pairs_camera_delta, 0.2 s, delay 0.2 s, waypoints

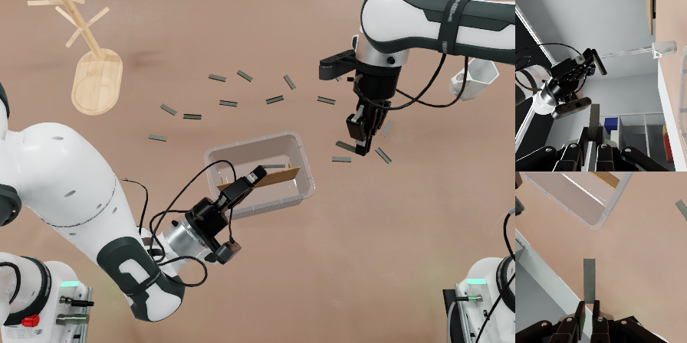R 208 -48 822, -2 84 55, 65 -40 64, 13. L 4 3 858, 75 -66 -1, 10 9 99, 13. Camera 1037, -1 -36 -93

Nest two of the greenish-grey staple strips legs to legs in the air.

R: position x=-16 y=+26 z=-61 rotation rx=-4.8 ry=-21.4 rz=-10.1 grip=-13 | L: position x=+47 y=+52 z=-42 rotation rx=+19.1 ry=-0.9 rz=+3.9 grip=-13
